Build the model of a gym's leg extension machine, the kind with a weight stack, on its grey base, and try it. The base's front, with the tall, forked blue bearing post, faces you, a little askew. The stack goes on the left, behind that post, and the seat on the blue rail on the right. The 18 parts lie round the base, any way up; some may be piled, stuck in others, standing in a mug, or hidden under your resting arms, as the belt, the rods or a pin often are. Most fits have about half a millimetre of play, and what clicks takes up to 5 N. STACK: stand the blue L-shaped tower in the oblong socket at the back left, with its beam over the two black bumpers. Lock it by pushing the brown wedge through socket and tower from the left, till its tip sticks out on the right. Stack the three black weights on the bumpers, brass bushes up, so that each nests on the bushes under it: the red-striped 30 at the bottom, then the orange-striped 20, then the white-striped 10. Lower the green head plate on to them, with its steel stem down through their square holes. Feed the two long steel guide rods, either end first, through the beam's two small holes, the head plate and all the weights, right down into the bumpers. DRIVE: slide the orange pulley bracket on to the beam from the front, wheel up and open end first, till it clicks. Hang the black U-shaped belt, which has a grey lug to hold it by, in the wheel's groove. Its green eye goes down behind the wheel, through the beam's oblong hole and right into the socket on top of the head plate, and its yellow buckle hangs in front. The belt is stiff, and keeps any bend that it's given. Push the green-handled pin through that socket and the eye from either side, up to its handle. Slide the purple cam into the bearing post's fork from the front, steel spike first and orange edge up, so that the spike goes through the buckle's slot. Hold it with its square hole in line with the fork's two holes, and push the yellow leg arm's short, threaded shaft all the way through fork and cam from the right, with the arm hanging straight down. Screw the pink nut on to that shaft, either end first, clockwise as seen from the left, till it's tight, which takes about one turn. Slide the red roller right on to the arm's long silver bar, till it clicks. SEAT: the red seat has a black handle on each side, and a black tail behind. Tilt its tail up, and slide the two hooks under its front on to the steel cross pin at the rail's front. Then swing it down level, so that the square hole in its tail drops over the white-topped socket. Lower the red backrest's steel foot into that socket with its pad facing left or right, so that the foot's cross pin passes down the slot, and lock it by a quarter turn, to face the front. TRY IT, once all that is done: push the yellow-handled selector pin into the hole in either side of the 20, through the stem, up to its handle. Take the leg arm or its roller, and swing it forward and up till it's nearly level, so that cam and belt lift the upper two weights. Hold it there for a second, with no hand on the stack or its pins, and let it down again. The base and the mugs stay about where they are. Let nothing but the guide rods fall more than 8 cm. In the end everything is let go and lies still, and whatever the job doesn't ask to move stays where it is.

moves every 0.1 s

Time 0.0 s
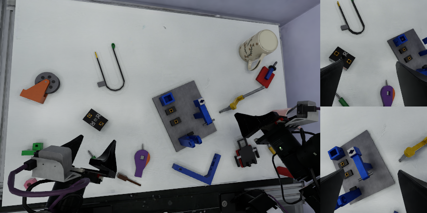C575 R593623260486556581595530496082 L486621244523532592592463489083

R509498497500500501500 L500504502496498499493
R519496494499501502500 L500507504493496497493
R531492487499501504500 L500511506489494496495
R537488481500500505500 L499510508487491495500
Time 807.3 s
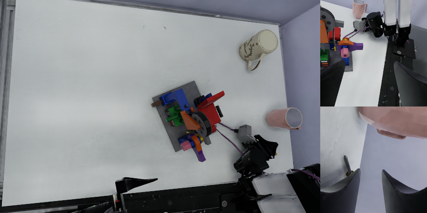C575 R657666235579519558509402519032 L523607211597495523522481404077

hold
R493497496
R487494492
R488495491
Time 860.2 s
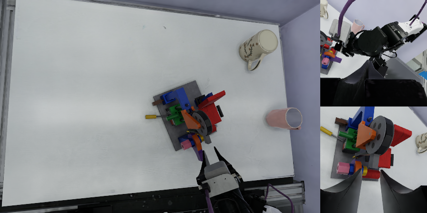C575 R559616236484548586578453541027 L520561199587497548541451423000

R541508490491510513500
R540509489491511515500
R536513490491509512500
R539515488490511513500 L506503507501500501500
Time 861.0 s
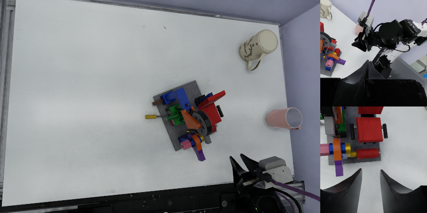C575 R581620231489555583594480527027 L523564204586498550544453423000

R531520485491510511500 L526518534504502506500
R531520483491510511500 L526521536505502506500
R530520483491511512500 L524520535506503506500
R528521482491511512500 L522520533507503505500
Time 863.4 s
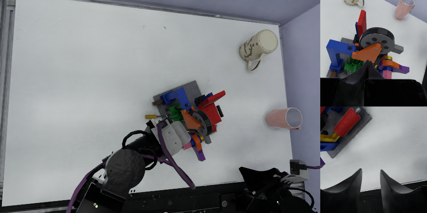C575 R601640217495574567589533470027 L538614251586514548550479416000

R487511505494508511500 L500527512505504503500
R484509508494508512500 L499529510505504503500
R481508510495508513500 L497528509507504503500
R479509513494510514500 L495535510507504503500
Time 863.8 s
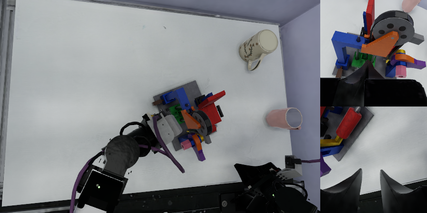C575 R598642219495577563583539459027 L537624255586516548550483415000

R482508510495507511500 L497529507505504503500
R482507511495507512500 L496529505505504503500
R481507513495508513500 L495528504507505502500
R480507515495510515500 L492536504507505503500
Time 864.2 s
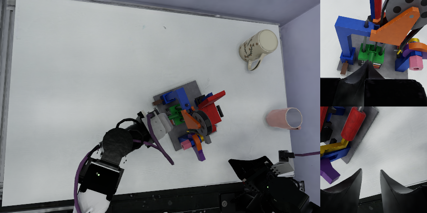C575 R594645223493580559575543450027 L534635257586518547550487414000

R483506512496507512500 L494530503505504503500
R483506512496508512500 L494528500506505503500
R483506514496508513500 L493526498508505502500
R481508516495510514500 L489535497507505503500
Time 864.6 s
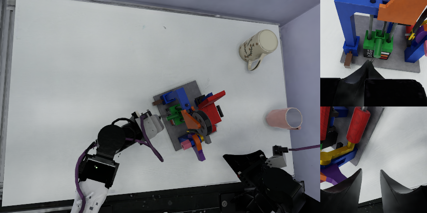C575 R590647226492582556567546442027 L531646258586519547549492413000

R485507513496508512500 L492530496504505503500
R484506514496508513500 L492527494505505502500
R484507515496509514500 L491525492508506502500
R484508517495511515500 L488532489507506502500
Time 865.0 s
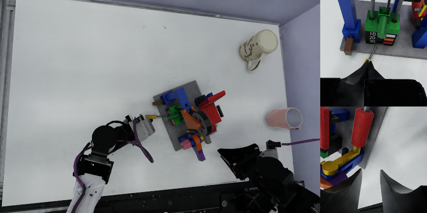C575 R586649230489584553556549433027 L526657256586521546548495412000

R482511520494513516500 L490534488506505503500
R482513521493513517500 L495525490507505502500
R484510518494511515500 L500513492507505501500
R486508516496509514500 L507504497506505500500
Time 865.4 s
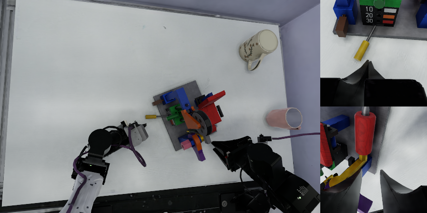C575 R582654236487587547542548423027 L524666253587522545546499411000

R488506513498507512500 L510499501504504500500
R490507512498506510500 L513499501503504500500
R492508509498504508500 L514499502501503500500
R494508507498502507500 L512499502501503500500
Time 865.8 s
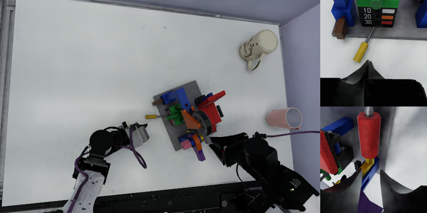C575 R580656239484587546534549420027 L525666253587521544545501410000

R495508506499501505500 L510498504
R496509505500500504500 L508497505
R496509505500500503500 L507496505
R497507503500500503500 L507496505
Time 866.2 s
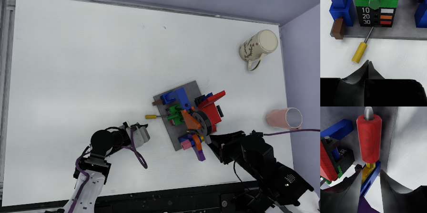C575 R579659240484587546533549419027 L525666253587522543544501410000

R497504502500500503500 L507496505
R498502501500499503500 L507497504
R499502500 L504500501
R499502500 L501502499
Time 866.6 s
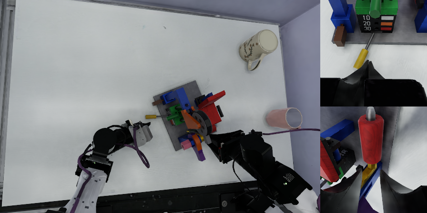C575 R579659241483587546532549419027 L527665255588520543543503410000

R500502499 L500503499
R500502499 L499503499
L499502499
hold
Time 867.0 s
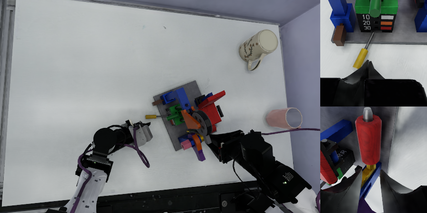C575 R579659241482587545531549418027 L527665254588520543543502410000

hold
hold
hold
hold
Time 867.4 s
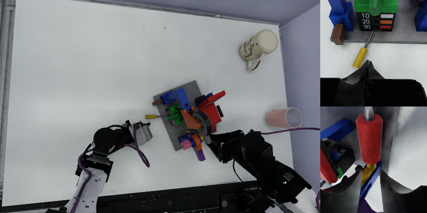C575 R578659241481587545532549419027 L527666254588521542543502410000

hold
hold
L497500503500504499532
L495501506500508499532
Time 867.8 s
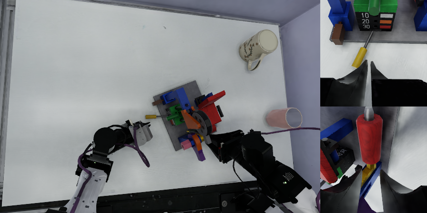C575 R578659241481587545532549419027 L527665255589521541542502409017

L492502510499516498526
L488505511498522498500
L488508507496526498500
L489510500494529498500
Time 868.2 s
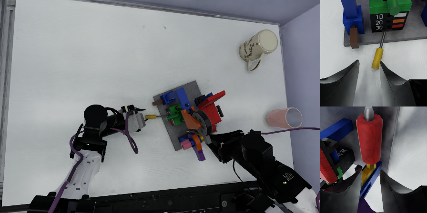C575 R578659241481587545532549419027 L523665263594520528528504404031

L496513491493526498500
L500516485492522498500
L507519478492515497500
L510518479492510497500
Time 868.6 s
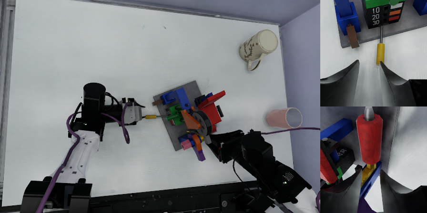C575 R578659241481587545532549419027 L523668264597521511511501401031

L511513483494506497500
L512509487496505497500
L512506489497504497500
L511507490497503497500
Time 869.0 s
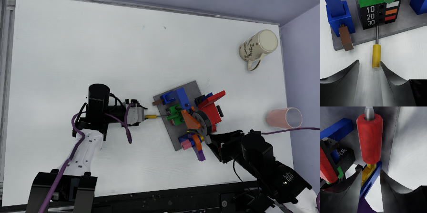C575 R578659241481587546532549419027 L526670263598520508508501400031

L509507490496502498500
L509508490496502498500
L509510489495501499500
L507511489495501499500
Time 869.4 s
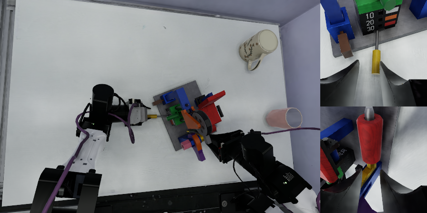C575 R578659241481587546532549419027 L529669263598518507507502400031

L504511489495501500500
L502510491495500500500
L500509491495500500500
L500509491495500500500
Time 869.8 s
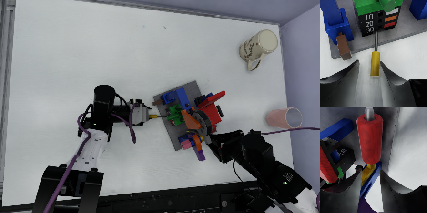C575 R579659241481587546532549419027 L530670263598518507507501400031

L500510490495501500500
L500510490495501500500
L500509491496501500500
L500507492496500500500
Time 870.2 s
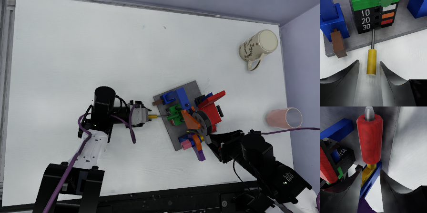C575 R579659241481587546532550419027 L530672261598518506507498400031

L500503496
L501498500
L501497501
L500498501
